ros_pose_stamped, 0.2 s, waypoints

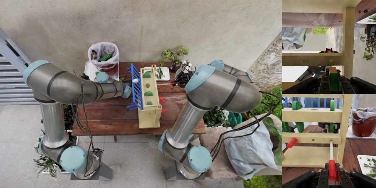R 493 -245 144, -8 86 -50, 100 9 0, 17. L 481 -65 169, 10 -99 8, 100 10 1, 15. Camera -134 -17 1036, 52 0 -85, 0 -100 0
right_pose: {position: {x: 0.4931, y: -0.2452, z: 0.1436}, orientation: {x: -0.585, y: -0.638, z: -0.336, w: 0.371}}
right_gripper: {position: 0.0165}
left_pose: {position: {x: 0.4813, y: -0.0650, z: 0.1688}, orientation: {x: 0.456, y: 0.499, z: -0.494, w: 0.547}}
left_gripper: {position: 0.0154}

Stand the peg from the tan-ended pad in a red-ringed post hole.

right_pose: {position: {x: 0.4933, y: -0.2482, z: 0.1437}, orientation: {x: -0.585, y: -0.639, z: -0.336, w: 0.370}}
right_gripper: {position: 0.0001}
left_pose: {position: {x: 0.4811, y: -0.0650, z: 0.1689}, orientation: {x: 0.457, y: 0.499, z: -0.494, w: 0.547}}
left_gripper: {position: 0.0149}
